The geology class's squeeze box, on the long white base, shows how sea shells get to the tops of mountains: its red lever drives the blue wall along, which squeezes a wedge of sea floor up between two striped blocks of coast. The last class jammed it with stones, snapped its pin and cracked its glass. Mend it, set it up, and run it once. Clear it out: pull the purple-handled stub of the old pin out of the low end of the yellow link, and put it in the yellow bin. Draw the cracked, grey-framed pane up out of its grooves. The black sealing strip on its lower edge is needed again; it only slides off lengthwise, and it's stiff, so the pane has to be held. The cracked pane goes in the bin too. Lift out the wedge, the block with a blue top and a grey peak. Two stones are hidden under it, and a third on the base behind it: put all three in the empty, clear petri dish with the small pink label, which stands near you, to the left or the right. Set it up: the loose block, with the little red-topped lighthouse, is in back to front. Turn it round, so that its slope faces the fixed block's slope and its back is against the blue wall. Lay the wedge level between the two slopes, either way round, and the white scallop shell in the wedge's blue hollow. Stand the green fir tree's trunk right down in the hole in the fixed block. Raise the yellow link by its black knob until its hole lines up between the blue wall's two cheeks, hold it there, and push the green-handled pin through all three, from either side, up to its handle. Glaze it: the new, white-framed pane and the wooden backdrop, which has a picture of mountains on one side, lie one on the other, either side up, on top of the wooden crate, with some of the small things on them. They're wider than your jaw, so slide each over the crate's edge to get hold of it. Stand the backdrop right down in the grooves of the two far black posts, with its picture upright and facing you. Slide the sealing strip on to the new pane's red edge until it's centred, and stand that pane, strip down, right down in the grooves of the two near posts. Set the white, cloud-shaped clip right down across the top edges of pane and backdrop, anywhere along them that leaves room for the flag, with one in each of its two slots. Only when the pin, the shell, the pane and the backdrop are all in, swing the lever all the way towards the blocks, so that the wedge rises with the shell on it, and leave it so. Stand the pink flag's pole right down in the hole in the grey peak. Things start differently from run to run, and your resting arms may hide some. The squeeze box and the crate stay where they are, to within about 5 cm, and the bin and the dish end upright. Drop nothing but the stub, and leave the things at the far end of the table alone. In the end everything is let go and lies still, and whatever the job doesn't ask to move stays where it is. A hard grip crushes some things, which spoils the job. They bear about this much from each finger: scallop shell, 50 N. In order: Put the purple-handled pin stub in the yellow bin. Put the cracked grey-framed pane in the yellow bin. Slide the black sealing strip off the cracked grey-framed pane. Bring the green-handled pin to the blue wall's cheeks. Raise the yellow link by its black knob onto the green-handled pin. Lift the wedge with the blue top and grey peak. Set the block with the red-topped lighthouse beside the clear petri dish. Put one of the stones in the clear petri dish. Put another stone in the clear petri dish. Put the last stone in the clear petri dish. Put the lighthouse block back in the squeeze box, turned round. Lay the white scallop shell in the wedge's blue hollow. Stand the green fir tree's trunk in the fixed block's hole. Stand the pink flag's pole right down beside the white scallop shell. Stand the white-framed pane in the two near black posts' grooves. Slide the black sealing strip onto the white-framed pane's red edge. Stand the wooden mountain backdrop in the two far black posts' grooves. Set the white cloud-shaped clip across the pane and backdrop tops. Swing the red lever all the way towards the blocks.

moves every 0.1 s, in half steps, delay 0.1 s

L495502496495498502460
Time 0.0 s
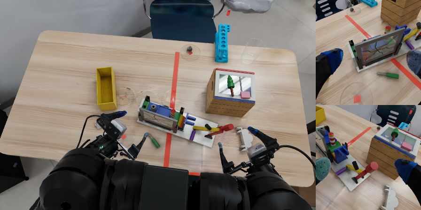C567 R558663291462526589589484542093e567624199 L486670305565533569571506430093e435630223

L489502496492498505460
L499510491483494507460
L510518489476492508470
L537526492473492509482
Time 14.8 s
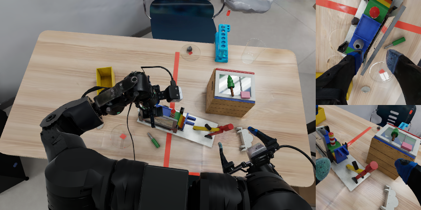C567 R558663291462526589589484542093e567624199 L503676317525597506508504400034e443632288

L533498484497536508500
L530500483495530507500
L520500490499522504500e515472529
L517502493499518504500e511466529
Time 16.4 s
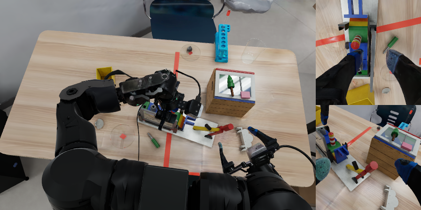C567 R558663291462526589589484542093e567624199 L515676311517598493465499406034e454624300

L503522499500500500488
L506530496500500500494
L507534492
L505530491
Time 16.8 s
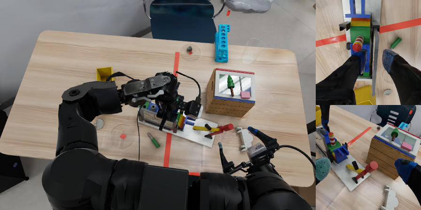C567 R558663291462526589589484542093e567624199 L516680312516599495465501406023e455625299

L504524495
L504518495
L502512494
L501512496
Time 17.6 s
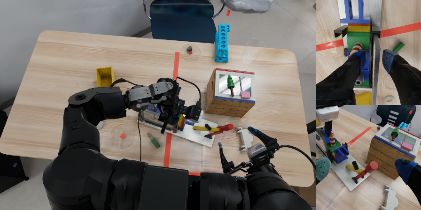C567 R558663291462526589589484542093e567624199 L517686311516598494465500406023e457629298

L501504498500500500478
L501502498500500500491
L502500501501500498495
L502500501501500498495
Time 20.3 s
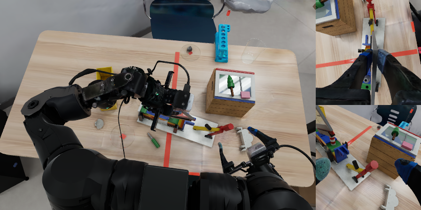C567 R558663292462527588589484543086e572622201 L520651307564577498471521407006e436620291

R491468542511480498460 L491462497502500465495e454480462
R490456556514472497469 L491460497504500465495
R488452562517470495482e570504566 L492464497503500467495
R487458559515470495494e571496573 L492466497502502467495
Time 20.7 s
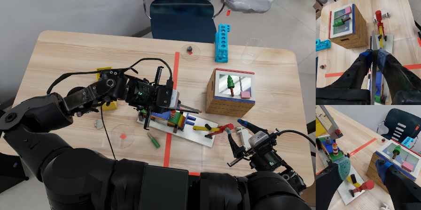C567 R556656300448519583581480555034e578624207 L518643308581558502478533408006e428618283

R491472542510478495500 L495476496500502477495
R491466542511478498500 L492480499499502478495e483480483
R487462548511474498500e546488574 L490476503501504473495e482476485
R494462547512480496500e545478570 L488482509501502479495
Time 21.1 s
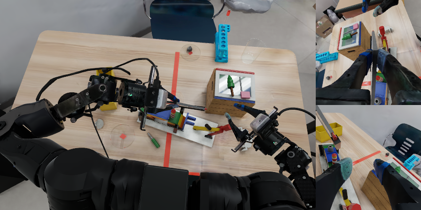C567 R553649309434514574570474567031e588624220 L517638307591542500482539409006e424617278

R491470535513476494500 L488482510501506475495
R486468533514468497500 L487480508502512467495
R484468522518466496500 L480486510499512468495
R484474509519468494500e514492550 L481484510500512466495e502498507
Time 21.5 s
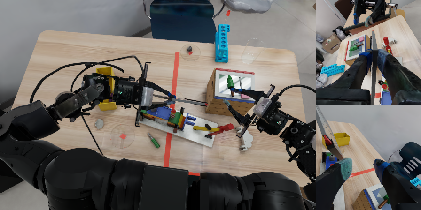C567 R550641316420508560554465577031e594624233 L514634308597524494483546413006e423617277

R481482495517468495500e514486543 L481482510500514464495e507498515
R481486489517468493500 L483482513502514467495
R481486489517470495500 L485476518504514465495
R482486491514472497500 L486478514503512467495
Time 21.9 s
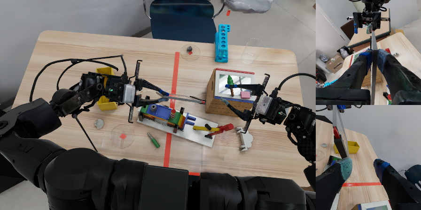C567 R545638314408505540533454582031e595623241 L510632309599502483484551415006e424618278

R489488496509480499500e506488530 L489482513502508477495
R491492497509484499500 L490486509500506481495
R493494495510486497500 L491484507500506481495
R492492497510486497500 L494484506500506481495
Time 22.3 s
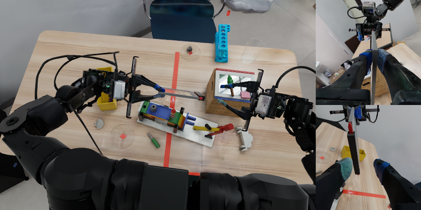C567 R542635312403503525520448583031e595623247 L507630311596488476486555417006e427621281

R491492497507486498500e504484523 L494486506500506483495
R491494497507488498500e507480522 L494486506502506484495
R494496498507490498500 L493486508502504484495
R500496500504494499500 L495486507500502489495
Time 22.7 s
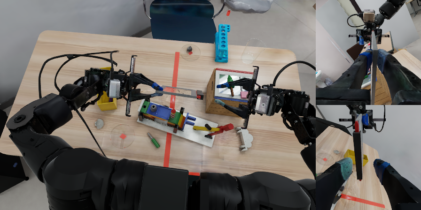C567 R540634311401502515511444582031e595621251 L506629311594479471488557419006e429622283

L499490504
L499488502
L499488502
L499490502
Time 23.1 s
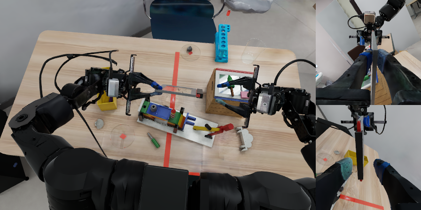C567 R540633311401502514510443581031e595621252 L506629312593478471488557419006e430623283

L499490502
L500492500
L500494500
hold
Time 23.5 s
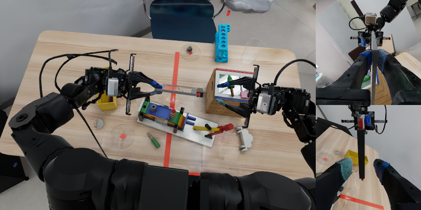C567 R540634311401502514510443581031e595621252 L506628312593477471489557419006e430623283

hold
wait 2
R489502500
R478502503
R470502502499502502500
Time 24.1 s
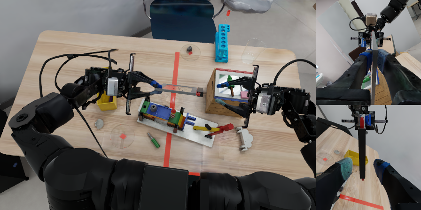C567 R539634312401503514510442581031e595621252 L506628312593476471489557419006e430623283

R470502502e502494507
R476502502e504490508
R481504500
R487500502499500502500
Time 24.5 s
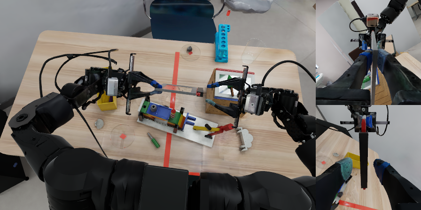C567 R534635312401501514511443581031e595621253 L506628312593476471489557419006e430623283

R485500501
R482502502
R483502500e504488508
R487500500499502502500e505484508
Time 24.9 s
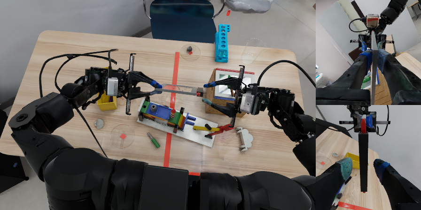C567 R531635312401500514511443581031e595622254 L506628312593476471489557419006e430623283

R494500498498502499469
R500500500498500499469
R500500500500500500484
R500500500500500500489
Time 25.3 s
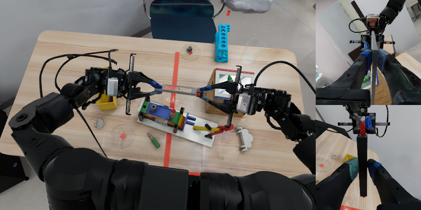C567 R529635312401500515512443581012e595620255 L506628312593476471489557418006e430623284

R502502501498500499489
R500502500498500499489
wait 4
R502502501 L500498500
R503506503 L499496497
R504512508 L498490495
R503514510 L496484492
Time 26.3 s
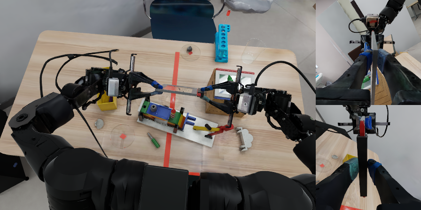C567 R530635313401499515513444582012e595620255 L506628312593477471489557419006e430622283

R500510506 L495486492
R504514508e502490511 L495484490
R505518510e501490515 L495482490
R504516508 L495482490
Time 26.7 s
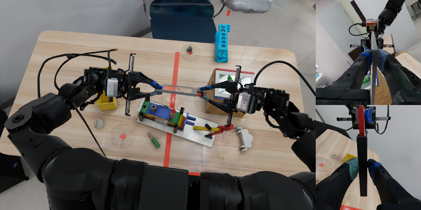C567 R530637314401499514512444582012e594620257 L506626311593477471489557419006e429621282

R503514510 L495484490
R503516510 L495484490
R505518510 L495482490
R503518510 L495484490
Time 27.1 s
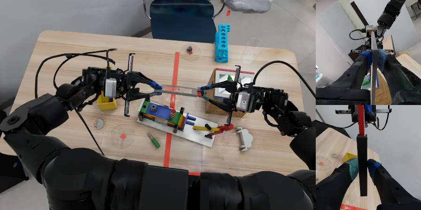C567 R531639315401499514513444582012e594620259 L505624309593477471489557419006e427620281

R503518510 L493484489
R504516508 L495484492
R505516508 L495484492
R505516510 L495484492
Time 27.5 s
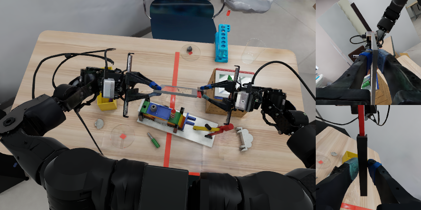C567 R531641317401498514513444582012e593622261 L505622308593477471489557419006e426619280

R505516510 L493486491e491482497
R504514508 L495486492e491482497
R502514507 L495488492
R502512507 L496490492
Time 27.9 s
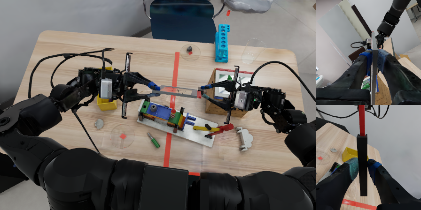C567 R532644319401501516513445582012e591623262 L504619306592476471489557419006e424617280

R502512507 L496488492
R501510509 L496486492
R499508508 L495486492
R500510506 L495488492
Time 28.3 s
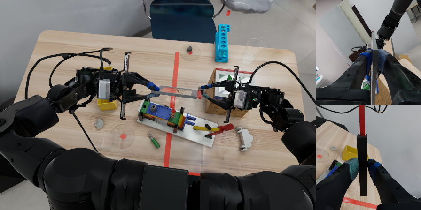C567 R533647320401501516513445582012e590624264 L504617305592476471489557418006e423615278

R500510506 L496488492
R502508507 L496488492
R501506509 L497488490
R501508509 L497488490
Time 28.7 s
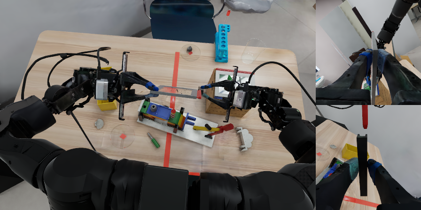C567 R533649321401501516513445582012e589625265 L503614303592475471490557419006e422614277

R498506506 L496492492
R499504504 L496494494
R499502504 L498496495
L498496495
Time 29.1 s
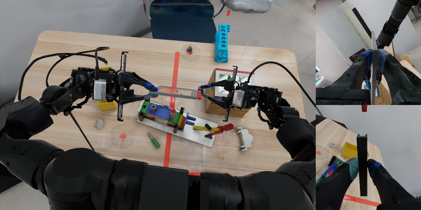C567 R533651323401501516513445582012e587625267 L503613302592475471490557419006e421613276

L499498497
hold
hold
hold
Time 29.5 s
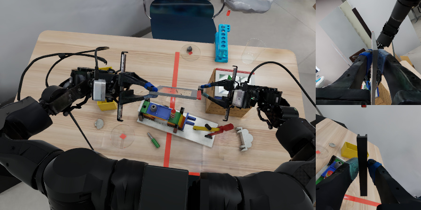C567 R533651323401501516513444582012e587626267 L503612302592475471490557419006e421613276

hold
hold
hold
R501504498498502495490 L492508505505500504495
R501508496495504492490 L485516512510498508495
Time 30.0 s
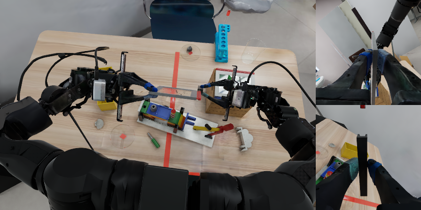C567 R533651323401501515512444582012e587625267 L502612302592476470489558419006e421613276

R501512492489508483490 L473530527516496514495
R500516489485512477490 L465542532520496520495
R497516484484512475490 L460546541523494523495
R497516484484512473490 L457548542525494524495
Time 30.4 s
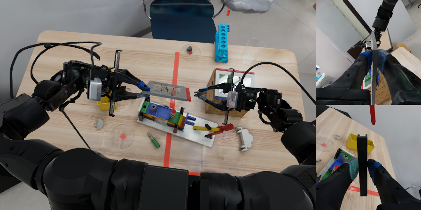C567 R532655321403517519509450586012e591623263 L497619306595491469482566427006e421612276

R501500492492508487490 L473528528516494514495
R498498493492508487490 L473530527516496514495
R501510492487512476490 L465544532525498520495
R498510489486512474490 L459552543527494525495
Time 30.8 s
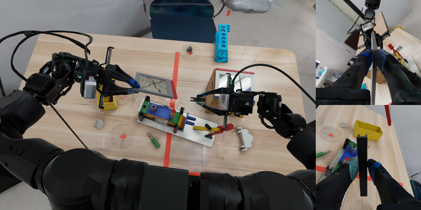C567 R531659318409534523507457590012e594621259 L490627312595509472474574437006e421611277

R498510489484512473490 L460548541525494524495
R498502493491508484490e510480497 L476528525517498512495
R499500496493508485490e509480499 L476530525517498512495
R502514490488510474490 L468544531522498521495
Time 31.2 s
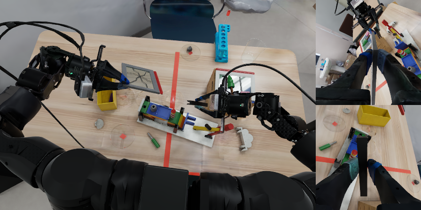C567 R530661316417550526508465593012e595618257 L483635319594527478466579449006e422610278

R497510486492504482490 L474532525515496516495
R495510483489504483490 L476528525516496514495
R498520482484510475490 L467544533522496521495
R495512483489504483490 L473534527515496516495
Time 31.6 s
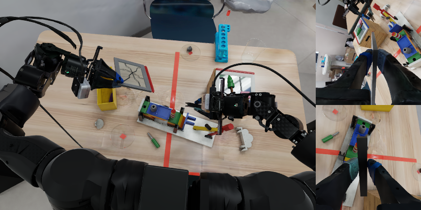C567 R530664314428565526509471595012e596617257 L477642324590541484456580460006e422610279

R493512485489506483490 L473532527515498516495
R495520483485512476490 L465542532524498522495
R491512484490504486490 L474532525516498514495
R489522477490504486490 L467532516509500516495
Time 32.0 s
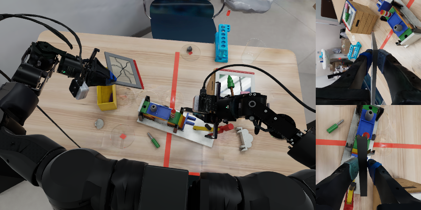C567 R530667311440576524511478597012e595617259 L471649329584554493447579470006e422610280

R492542469485510477490 L454542515513502524495
R484534467486504484490 L459534513510502519495
R485540465488504485490 L457530508507504517495
R488554462486508480490e477546498 L444538507506506524495
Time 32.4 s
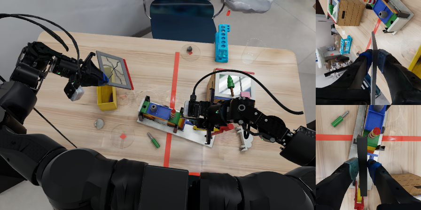C567 R528674308451585522514483598012e593620261 L463655332576565496436573476006e423610281

R483556453485504482490e472554494 L441538504504504525495
R481548463488508485490 L441536504504504523495
R487548472490512481490 L439538503506506525495
R487552465490510481490 L439540503504506525495
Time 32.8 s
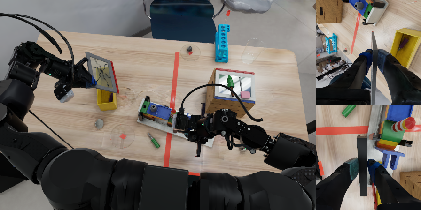C567 R525685299465592515517491598012e588629262 L451662333564577497424562482006e424610282

R489560455486508480490e457554482 L443536505504504523495e511514510
R487562453485508477490e451558478 L443536505504504525495e511516510
R484552462487510483490 L450534503503504520495
R490546475490510486490 L462530499501504515495
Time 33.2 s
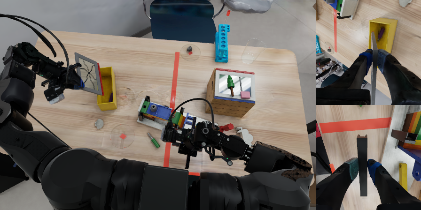C567 R522698290480598507521497598012e579638260 L439669334550587498414549488006e425611284

R496548477492508487490 L473522499500502511495
R498546471491504488490e466530477 L481518500499502508495
R499532478493502491490e473526475 L487514500
R500524489495504496490 L494510498
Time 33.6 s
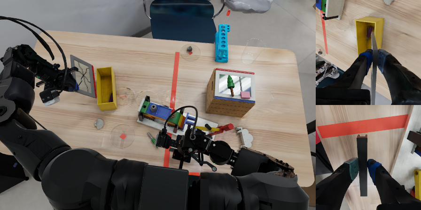C567 R520706285488599503524499597012e573643259 L434672334544590498411544489006e426612285

R502520507 L497506497
R504518506 L497506497
R500516500 L497506497
R501516498e487512483 L497506497
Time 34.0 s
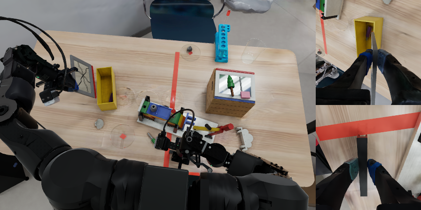C567 R520710285491600503525499597012e571645257 L433672334544590498411543489006e427612285

R501510498498502499490e487512483 L499504497
R500510500497506501490
R504510508
R504510508
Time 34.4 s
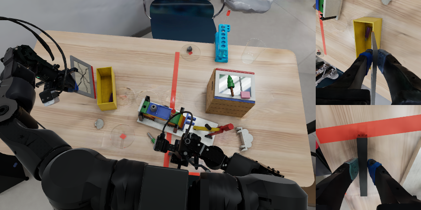C567 R520713284491600502525500597012e569646255 L433673334543590497410543489006e427612285

R504504506
R507504505
R507504505
R507504505
R507504505
R507504505
R507504505
R507504505
R507504505 L504504499
R507504505 L508508496500498500495
R507504505 L516520497
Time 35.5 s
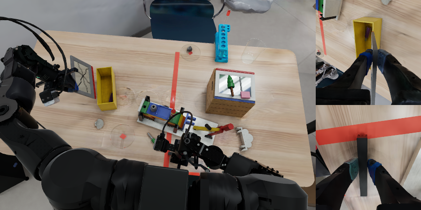C567 R520713284490600502525500597012e568646255 L434673334543590497410543490006e427612285

R507504505 L522530497
R507504505 L522536497
R507504505 L520538499501500498495
R507504505 L516532497
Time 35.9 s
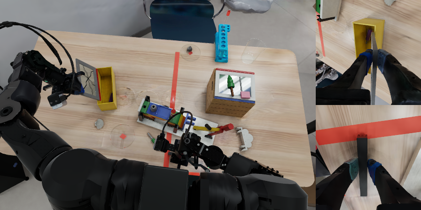C567 R520713284490600502525500597012e568646255 L437679334543590498410543489006e427614285

R507504505 L511524500
R507504505 L508520501
R507504505 L508518501
R507504505 L506514500
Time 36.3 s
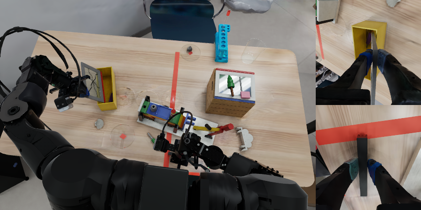C567 R520713284490600502525500597012e568646255 L440684334544590498411543489006e429617286

R507504505 L506512502
R507504505 L506514502
R507504505 L506514500
R505504504 L504512499
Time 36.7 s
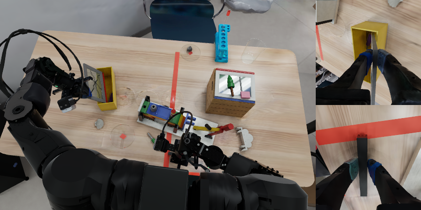C567 R520713284490600502525500597012e568646255 L441686334544590498411544489006e430618287

R507504505 L502506501
R507504505
R507504505
R507504505
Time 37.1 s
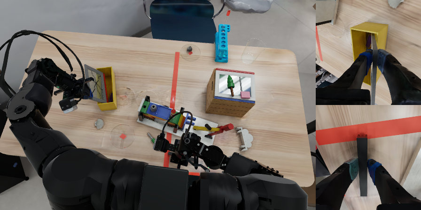C567 R520713285490600502525500597012e568646255 L442687334544590498411544489006e431619287

R507504505
R507504505
R507504505
R507504505
R507504505 L500502500
R507504505 L503504499
R507504505 L504510499
R507504505 L506512500499500502495
R507504505 L508510501
R507504505 L506510500
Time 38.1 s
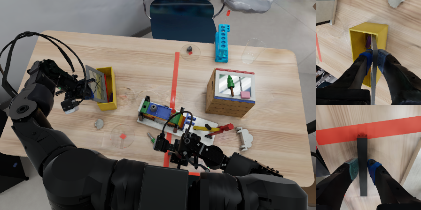C567 R520713285490600502525500597012e568646255 L442689334544590498410543489006e431619287

R507504505 L506512500
R507504505 L506512500
R507504505 L504508499
R507504505 L502506501
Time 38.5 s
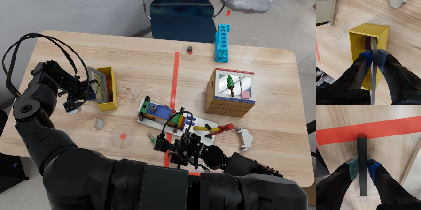C567 R520713285490600502525500597012e568646255 L443691334543590498410543489006e433620288

R507504505 L502504501
R507504505
R507504505 L500500500
R507504505
